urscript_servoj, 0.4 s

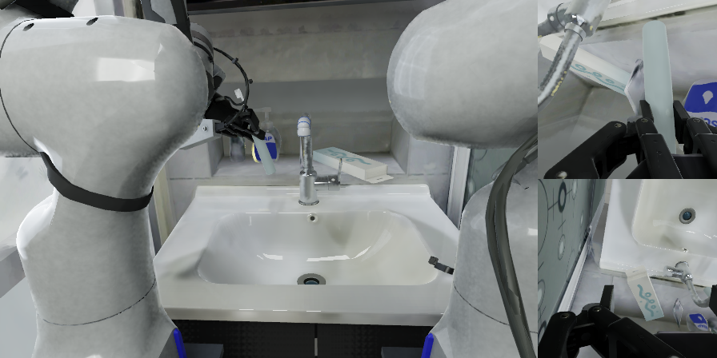R joints 3 -51 -10 -142 -4 105 -17, 344 -248 444, 25 6 -97, -21 98 1, 89. L joints -2 15 4 -129 -96 138 108, 614 111 159, 51 -63 -58, 56 76 -34, 24. Camera -305 -6 375, 94 9 -34, 8 -100 -5
servoj([0.0530, -0.8838, -0.1719, -2.4715, -0.0645, 1.8388, -0.2898]) # right
rq_move(0) # right
servoj([-0.0415, 0.2616, 0.0721, -2.2566, -1.6674, 2.4137, 1.8910]) # left
rq_move(185) # left

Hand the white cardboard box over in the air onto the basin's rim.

servoj([0.0510, -0.8347, -0.1356, -2.5925, -0.0994, 1.9927, -0.2753]) # right
servoj([-0.0556, 0.3048, 0.0663, -2.2010, -1.6841, 2.4078, 1.9072]) # left
rq_move(255) # left
